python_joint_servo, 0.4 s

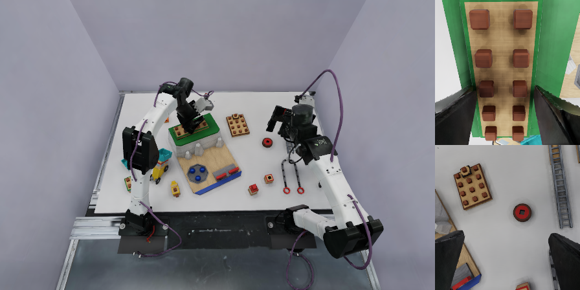R joints 13 63 66 -36 13 21, 321 -252 270, 86 -2 -50, -14 -97 -19, 90. L joints -19 125 120 -70 16 42, 420 126 129, 14 -34 -93, -90 -43 2, 63. Camera -173 14 950, 51 -2 -86, -1 -100 1
right.servo_j([0.232, 1.097, 1.154, -0.620, 0.222, 0.366])
right.gripper.move(0.090)
left.servo_j([-0.332, 2.181, 2.100, -1.220, 0.275, 0.734])
left.gripper.move(0.063)

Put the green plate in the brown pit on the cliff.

left.servo_j([-0.332, 2.149, 2.073, -1.193, 0.264, 0.720])
left.gripper.move(0.050)
